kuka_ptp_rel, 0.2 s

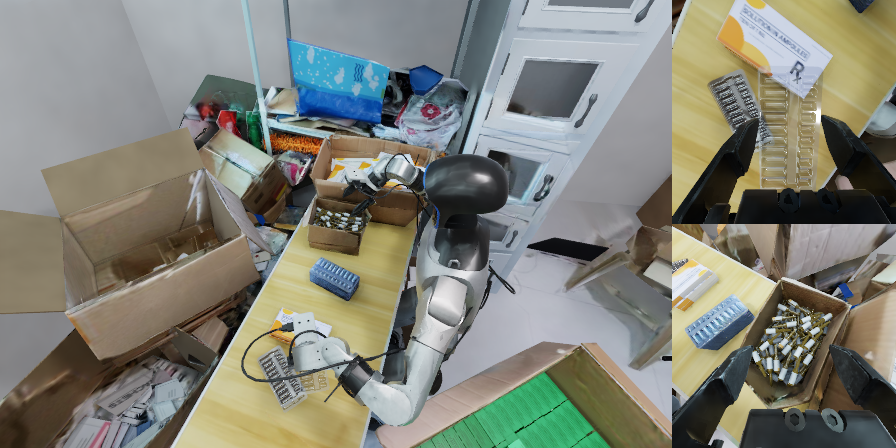R joints -15 -49 -18 -24 10 73 60, 291 -241 163, 58 37 -72, 52 -85 -1, 82. L joints -20 67 -10 -16 -3 53 -76, 250 216 97, 16 -36 -92, -87 -49 4, 65. Camera 92 515 920, 21 -65 -74, -95 -31 0

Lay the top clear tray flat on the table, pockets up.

L: PTP_REL {A1 2.48, A2 1.81, A3 -3.12, A4 -14.16, A5 -3.51, A6 2.82, A7 3.56}
L: GRIP(58.3)
